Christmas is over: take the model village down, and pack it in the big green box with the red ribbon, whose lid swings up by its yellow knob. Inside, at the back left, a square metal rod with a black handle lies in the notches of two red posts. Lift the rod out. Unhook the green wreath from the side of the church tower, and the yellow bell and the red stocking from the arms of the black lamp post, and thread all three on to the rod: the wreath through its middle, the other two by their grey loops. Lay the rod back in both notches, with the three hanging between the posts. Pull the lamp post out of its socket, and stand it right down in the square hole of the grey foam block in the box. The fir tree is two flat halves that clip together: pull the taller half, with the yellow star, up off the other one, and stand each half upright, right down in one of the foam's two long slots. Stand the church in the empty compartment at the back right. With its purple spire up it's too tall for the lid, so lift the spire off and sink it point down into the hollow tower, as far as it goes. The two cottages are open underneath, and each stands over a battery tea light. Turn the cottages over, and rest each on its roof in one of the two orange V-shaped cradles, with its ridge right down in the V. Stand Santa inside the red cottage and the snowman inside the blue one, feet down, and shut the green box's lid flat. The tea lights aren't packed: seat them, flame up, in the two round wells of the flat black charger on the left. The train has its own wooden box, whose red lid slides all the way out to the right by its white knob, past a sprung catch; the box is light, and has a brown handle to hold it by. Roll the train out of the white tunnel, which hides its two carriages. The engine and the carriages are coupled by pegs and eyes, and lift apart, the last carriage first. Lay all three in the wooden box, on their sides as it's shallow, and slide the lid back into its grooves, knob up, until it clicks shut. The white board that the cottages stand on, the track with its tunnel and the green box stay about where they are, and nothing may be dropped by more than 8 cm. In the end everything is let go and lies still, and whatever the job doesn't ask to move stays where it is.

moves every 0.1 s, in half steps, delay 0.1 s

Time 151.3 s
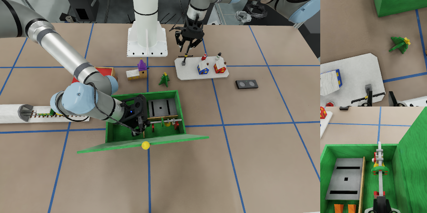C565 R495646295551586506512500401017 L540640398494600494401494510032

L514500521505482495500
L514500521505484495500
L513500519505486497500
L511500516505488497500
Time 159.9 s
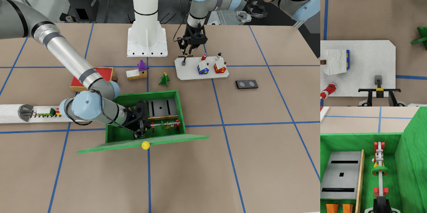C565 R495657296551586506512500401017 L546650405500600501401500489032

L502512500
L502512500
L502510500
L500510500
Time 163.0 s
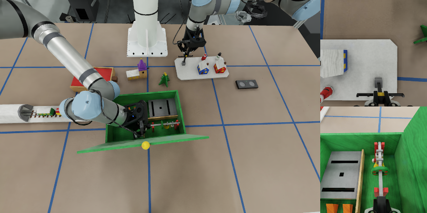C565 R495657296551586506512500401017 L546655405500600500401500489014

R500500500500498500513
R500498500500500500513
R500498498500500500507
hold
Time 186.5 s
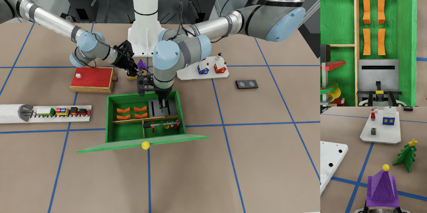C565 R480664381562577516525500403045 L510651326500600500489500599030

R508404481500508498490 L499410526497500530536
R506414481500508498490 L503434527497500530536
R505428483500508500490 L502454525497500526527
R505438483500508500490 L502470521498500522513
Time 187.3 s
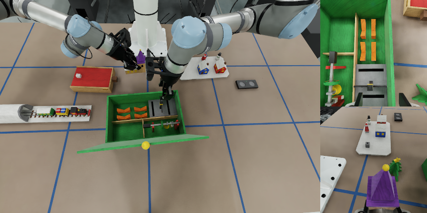C565 R481647377563577512519500402045 L509638332480598498489499599065

R506458487500506500490 L502486513499500516500
R506456487 L501486514499500516500
R506454487500506498490 L501486514499500516500
R507452485500506498490 L501486516499502518500
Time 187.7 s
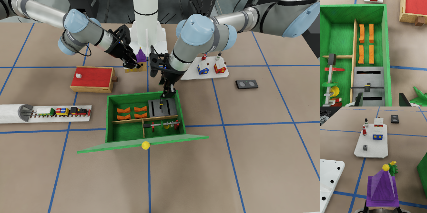C565 R481642375563577511517500401045 L509637333473596498489499599065

R507450485500506498490 L501486516499502518500
R507448485500506500490 L503486517499502518500
R507448485500506500490 L503484517499500518500
R506456487 L502488513499500516500
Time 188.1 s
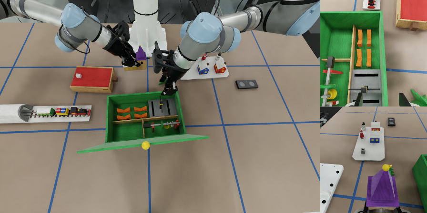C565 R481637373563577509515500401045 L509635336466594498490499599065

R506456487500506500490 L502488513499500516500
R506456487 L502488513499500516500
R506454487500506498490 L501486514499500518500
R507452485498506498490 L501484516499500518500
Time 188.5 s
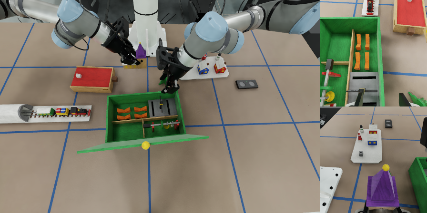C565 R482632372563577508512500401045 L509634337459591497490498599065

R507450485498506498490 L501484516499500518500
R507448485498506498490 L501484516499500518500
R507448483500508500490 L503484517498500520500
R506458487 L502488513497500516500
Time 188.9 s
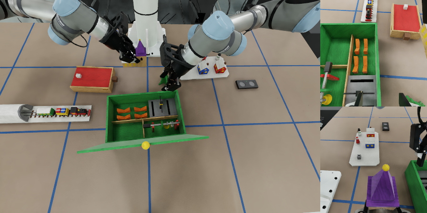C565 R482627370564577506510500400045 L509632339453588497490498600065

R506458487 L503486517497500518500
R506458487500506500490 L502484521498500522500
R506454487 L502480525498502524500
R506450487500506498490 L501478529499502528500
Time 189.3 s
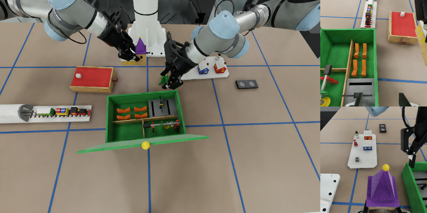C565 R482622368564577505507500400045 L510630341446584496490499600065

R506456489 L499482526498502524500
R506466491 L501480529499502528500
R505478495 L500480533499500530500
R505486497 L501476537498500534500
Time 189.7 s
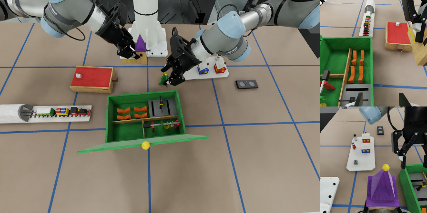C565 R483618367564577504505500400045 L509627345436577496491499600065

R504490499 L502480533499500530500
R504492499 L502478533498502532500
R502494500 L502476533498502534500
R502496500 L502474535497502536500
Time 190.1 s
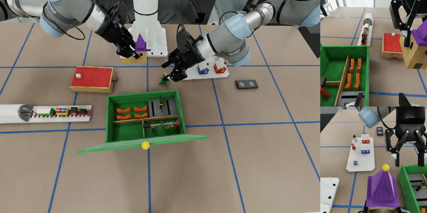C565 R483617367564577504505500400045 L510625349426567495492498600065

L502478531498502532500
L502476533498500534500
L504476535498500534500
L503474537497500536500
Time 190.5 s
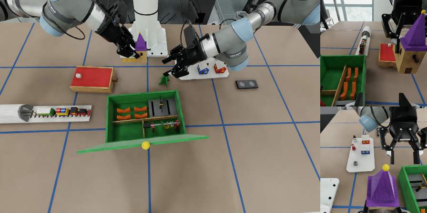C565 R483617367564577504505500400045 L510621353417556495493498600065

L502478533498500532500
L502478533498502532500
L504476533498502534500
L503474537497502536500
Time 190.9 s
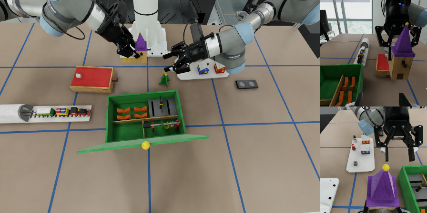C565 R483617367564576504505500400045 L510618357410544495493499600065

L502478531498502532500
L504476533498500534500
L504476533498500534500
L503474537497500536500
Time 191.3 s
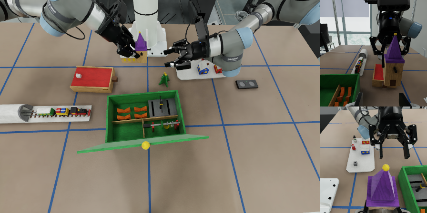C565 R483617367564576503505500400045 L510615361405530495494499600065

L502478531498500532500
L499478530499502530500
L495480530499502530500
L489478528499502528500
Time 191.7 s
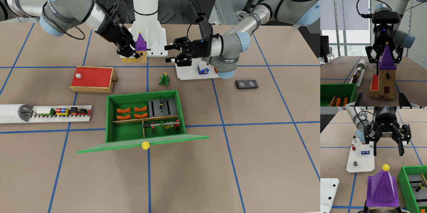C565 R483617367564576503505500400045 L510612365402517495495499600065

L487480526497502528500
L487480524497500526500
L485486517498500520500
L481490513499500514500
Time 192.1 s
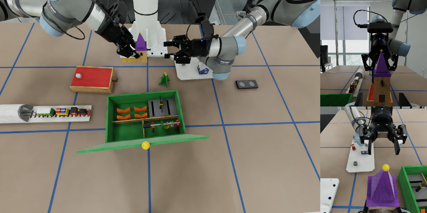C565 R483617367564576503505500400045 L509610368400505495495500600065

L480494509501500508500
L479498504
L479498502
L482500501
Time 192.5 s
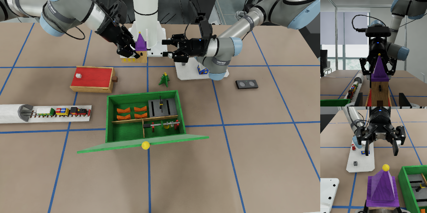C565 R483617367564576504505500400045 L507609369400502495495499600065

L484500501
L484500501
L486502501500500502500
L486502499
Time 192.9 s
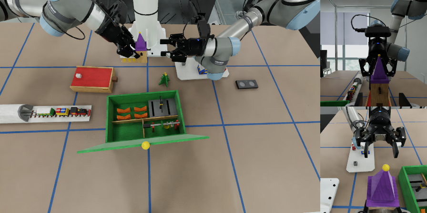C565 R483617367564576504505500400045 L505609369400502495495499600065

L488502500
L490500500
L490500500
L490500500
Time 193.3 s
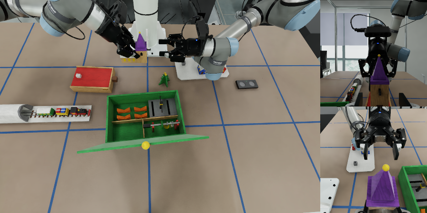C565 R483617367564577504505500400045 L503609369400501495495499600065

L490500500
L490502500
L490502500
L490502500
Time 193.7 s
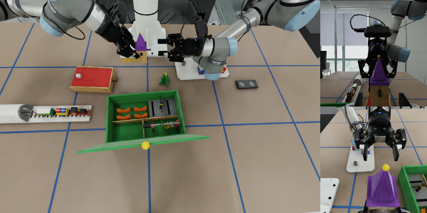C565 R483617367564577504505500400045 L502608369400501495495500600065

L490502500
L490500500
L492500501
L494500501
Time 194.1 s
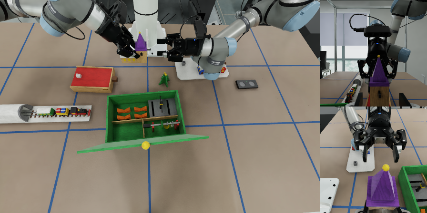C565 R483617367564577504505500400045 L501608369400501495495499600065

L496502499
L496500499
hold
hold
hold
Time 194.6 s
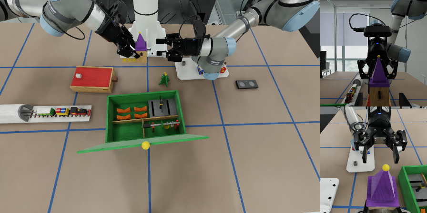C565 R483617367564577504505500400045 L501608369400501495495499600065

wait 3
L490502500
L478500500
L465500500
L460500499500498502500
L460500499
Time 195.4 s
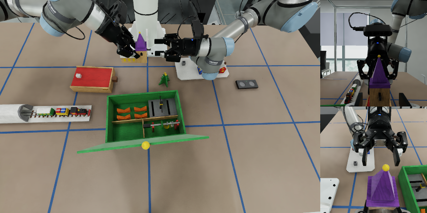C565 R483617367564577504505500400045 L498609369400501495495499600065

L460500499
L462500499
L465500500
L467500500
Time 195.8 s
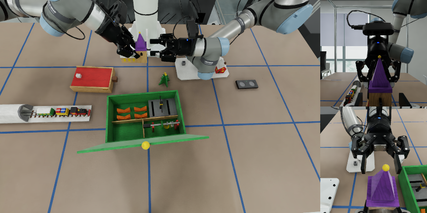C565 R483617367564577504505500400045 L493609369400500494494500600065

L472500499
L474500499
L478500498
L480500498
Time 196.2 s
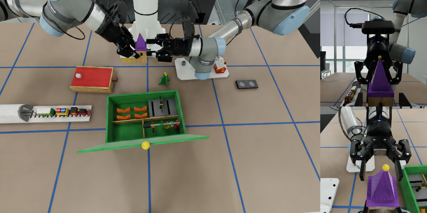C565 R483617367564577504505500400045 L490609368400500494494500600065

L482500499
L482500499
L484498499
L486498499
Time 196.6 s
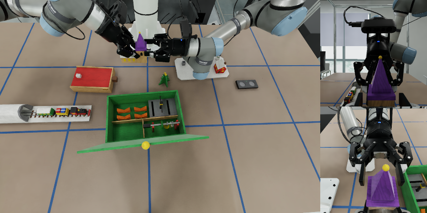C565 R483617367564577504505500400045 L488609368400500494494500600065

L486498499
L488500500
L490500500
L490500500
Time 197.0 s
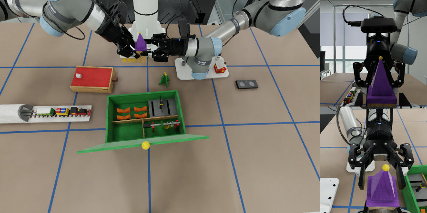C565 R483617367564577504505500400045 L486609368400500494494500600065

L492500501
L492500501
L492500501
L492500501
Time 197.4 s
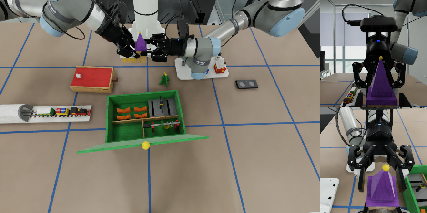C565 R483617367564577504505500400045 L485609368400500494494500600065

L490500500
L490498500
L490498500
L492498501
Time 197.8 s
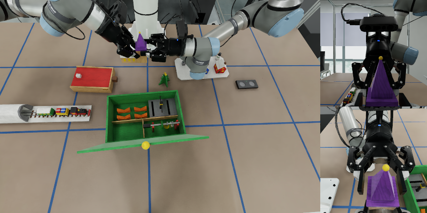C565 R483617367564577504505500400045 L484609368400500494494500600065

L494500499
L496500499
hold
L498500500500500500460
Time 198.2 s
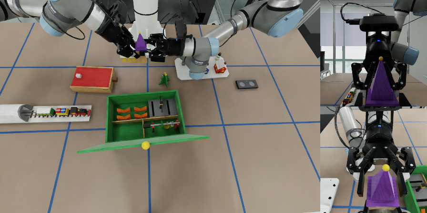C565 R483617367564577504505500400045 L483609368400500494494500600065

L498500500500500500460
L500500500500500500460
L500500500
L500500500500500500460
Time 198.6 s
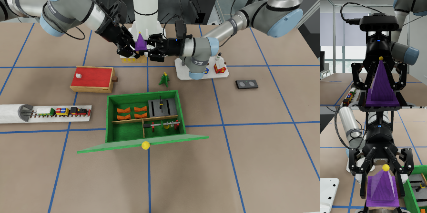C565 R483617367564576504505500400045 L483609368400500494494500600047

L500500500500500500460
L500500500500500500460
L500500500500500500460
hold
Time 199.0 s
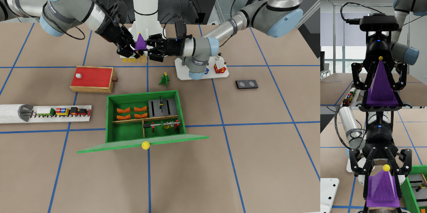C565 R483617367564576504505500400045 L483609368400500494494500600046

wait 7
L500480500
L500458500
L500420500
L500386500
L502374498
L502372498
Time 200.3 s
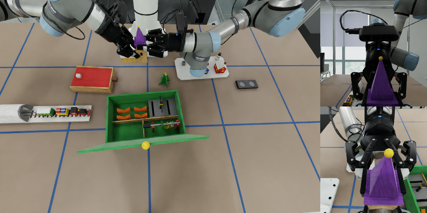C565 R483617367564576504505500400045 L483599368400500494494499600046

L504402499544500502490
L504434499591500504490
L504462499631500508490
L502480498659500509490
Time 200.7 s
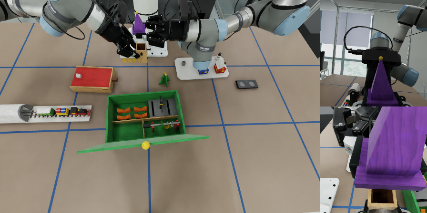C565 R483617367564576504505500400045 L483588368400500495495477597046

L502490498673500509490
L502494498681500509490
L502496500685500510490
L502496500691498511490
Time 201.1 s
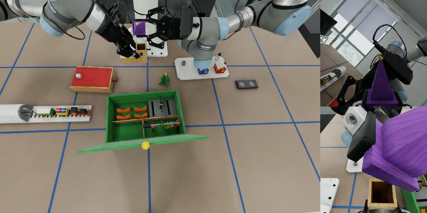C565 R483617367564576504505500400045 L483587368400500495496420560046

L500496500695498512490
L500496500699498512490
L500498498703498511490
L500498500709500512490
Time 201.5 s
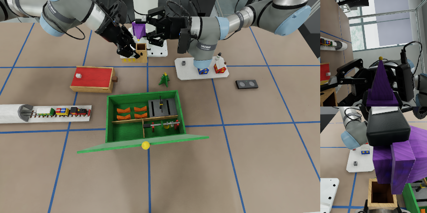C565 R483617367564576504505500400045 L483587368400500494500400494046

L502498500713500513490
L502498500717500514490
L502498500721500514490
L500498500725498513490
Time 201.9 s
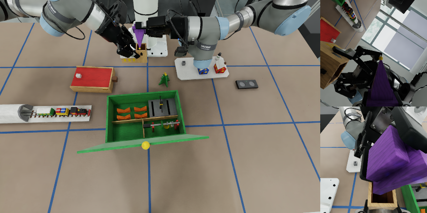C565 R483617367564576504505500400045 L483587368400501494504428431046

L500498500685498512490
L500498500645500508490
L500500500604500507490
L500500500564500504490
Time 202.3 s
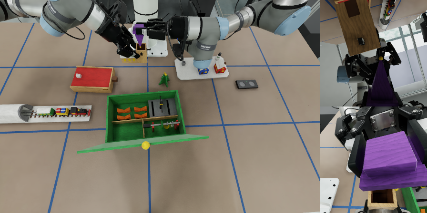C565 R483617367564576504505500400045 L483587368400500494506485401046

L502500500534500502490
L500500500516500501490
L500500500508500499490
hold
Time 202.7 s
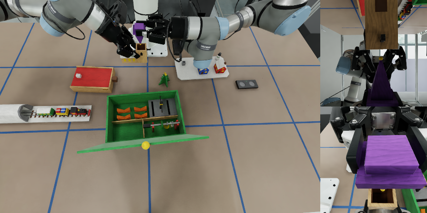C565 R483617367564576504505500400045 L483587368400500494506500400046

hold
hold
hold
hold
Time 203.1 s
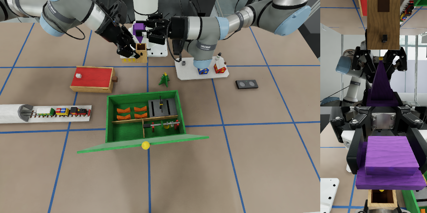C565 R483617367564577504505500400045 L483587368400501494506501400046

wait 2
L502512500
L502524498
L502534498
L502542498
L502538500
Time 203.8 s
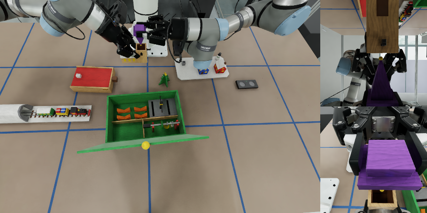C565 R483617367564576504505500400045 L483590368400501494506500400046

L500536502
L500534502
L498534502
L498532502
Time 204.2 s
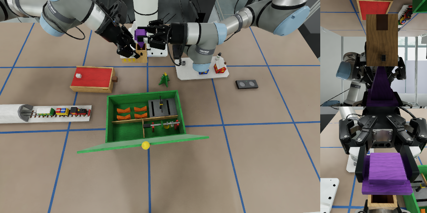C565 R483617367564576504505500400045 L484594368400501494506500400046

L498530500
L498528500
L498524500
L498522502
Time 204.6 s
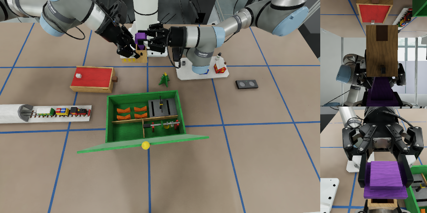C565 R483617367564576504505500400045 L484597368400501494506500400046

L498520502
L498520502
L498518502
L498516502
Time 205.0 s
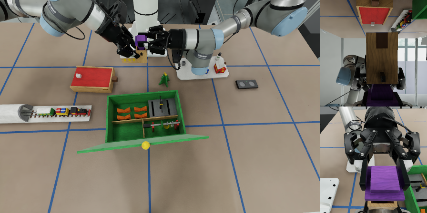C565 R483617367564576504505500400045 L484600368400501494506500400046

L498514502
L498512502
L498512500
L498510500
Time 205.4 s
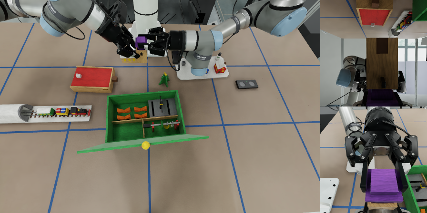C565 R483617367564576504505500400045 L484601368400501494506500400046

L498510500
L498510502
L498510502
L498510502
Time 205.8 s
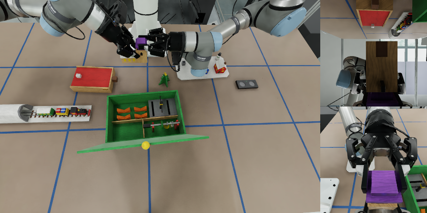C565 R483617367564576504505500400045 L484602368400501494506500400046

L498510502
L498510502
L498510500
L498512500
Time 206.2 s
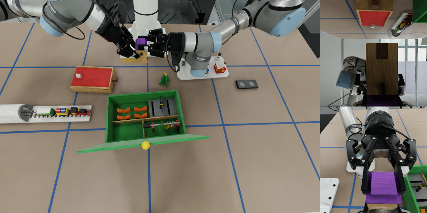C565 R483617367564576504505500400045 L484603368400501494506500400046

L500512500
L500510500
L500508500
L500506502
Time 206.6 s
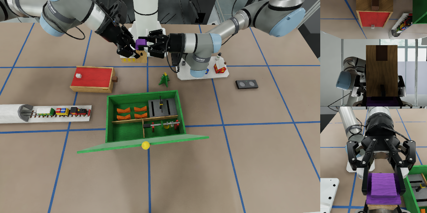C565 R483617367564576504505500400045 L484604368400501494506500400046

L498504502
hold
hold
hold
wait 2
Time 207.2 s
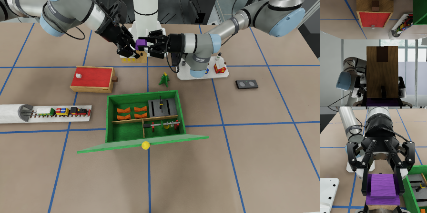C565 R483617367564576504505500400045 L484605368400501494506501400046

hold
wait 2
L500498500498500502518
L500500498498500502518
L502500500498500502518
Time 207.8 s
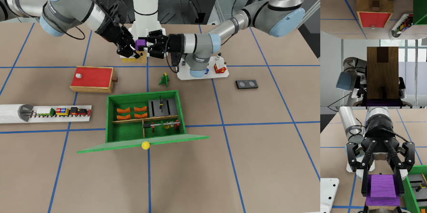C565 R483617367564576504505500400045 L483605368400501494506501400046

L502500500500500502518
L502500500500500500517
L500500500500500500505
hold
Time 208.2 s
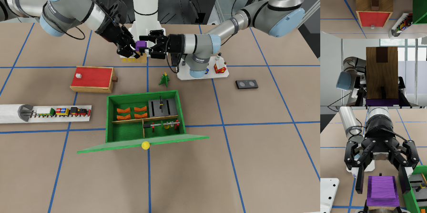C565 R483617367564576504505500400045 L484605368400500494506500400064

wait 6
R500504490 L512498500
R498508479 L524498502
R496512469500502500490 L536498503
R495514462 L547500500
R495514460 L547500500
